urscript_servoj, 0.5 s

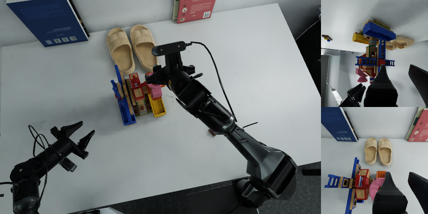R joints 37 101 -108 -22 56 39, 426 -59 322, 72 14 -68, 10 -99 -10, 36. L joints 22 74 -40 -72 58 -72, 309 230 191, 59 -63 -50, 74 68 1, 47. Camera 118 13 930, 29 -6 -96, -19 -98 0
servoj([0.6390, 1.7662, -1.8856, -0.3917, 0.9856, 0.6771]) # right
rq_move(163) # right
servoj([0.3861, 1.2897, -0.6997, -1.2501, 1.0132, -1.2494]) # left
rq_move(136) # left

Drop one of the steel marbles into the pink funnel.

servoj([0.5181, 1.5896, -1.5263, -0.3007, 0.8726, 0.5832]) # right
rq_move(161) # right
rq_move(134) # left
